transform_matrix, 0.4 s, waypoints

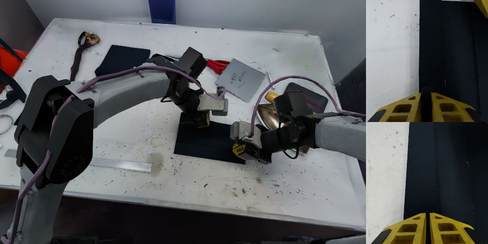R 271 -162 36, 7 66 -75, 99 -11 -1, 3. L 360 -73 48, -8 -55 -83, -99 12 1, 9. Camera 51 -10 600, 48 1 -88, 2 -100 0
right matrix: 0.084 0.994 0.068 0.271 0.744 -0.108 0.659 -0.162 0.663 -0.005 -0.749 0.036; gripper: 0.003
left matrix: -0.089 -0.993 -0.076 0.360 -0.827 0.116 -0.550 -0.073 0.555 0.013 -0.832 0.048; gripper: 0.009

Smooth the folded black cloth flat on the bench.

right matrix: 0.084 0.994 0.068 0.268 0.744 -0.108 0.660 -0.161 0.663 -0.004 -0.749 0.032
left matrix: -0.089 -0.993 -0.080 0.360 -0.825 0.118 -0.552 -0.073 0.557 0.017 -0.830 0.046; gripper: 0.000
